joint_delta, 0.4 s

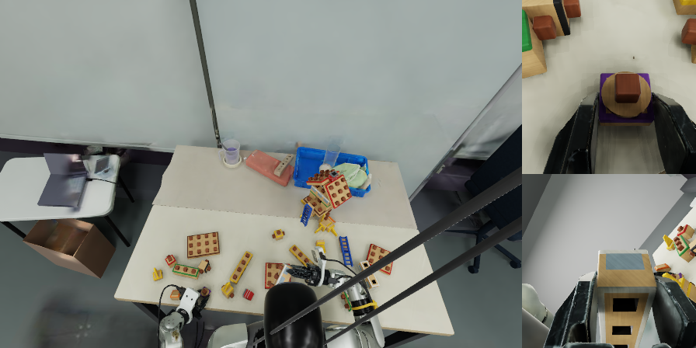R joints -12 -39 2 -12 89 59 45, 218 -30 181, 9 98 18, 57 9 -81, 31. L joints 33 34 26 -10 -20 7 -53, 184 261 15, 75 -40 -53, -48 -88 -1, 31. Camera -103 78 1016, 66 -1 -75, 2 -100 3

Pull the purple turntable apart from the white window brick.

R552459446471517493463469 L501502500501499496495519
